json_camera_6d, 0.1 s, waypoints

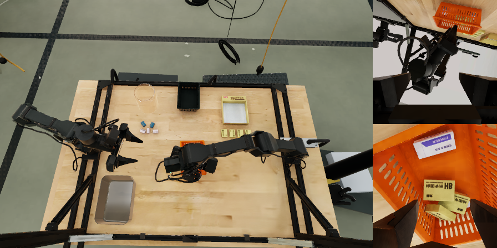R 35 151 961, 6 14 99, -95 -29 10, 50. L -185 102 836, 96 24 12, 12 -78 62, 80. Camera 1009, 0 -40 -92
{"right": {"position": [0.035, 0.151, 0.961], "rotation": [-0.304, 0.946, -0.110, -0.951, -0.293, 0.101], "gripper": 0.050}, "left": {"position": [-0.185, 0.102, 0.836], "rotation": [-0.245, 0.580, 0.777, 0.115, -0.778, 0.617], "gripper": 0.080}}

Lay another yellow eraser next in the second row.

{"right": {"position": [0.038, 0.154, 0.980], "rotation": [-0.310, 0.944, -0.110, -0.949, -0.301, 0.092], "gripper": 0.051}, "left": {"position": [-0.185, 0.101, 0.836], "rotation": [-0.252, 0.578, 0.776, 0.102, -0.782, 0.615], "gripper": 0.080}}
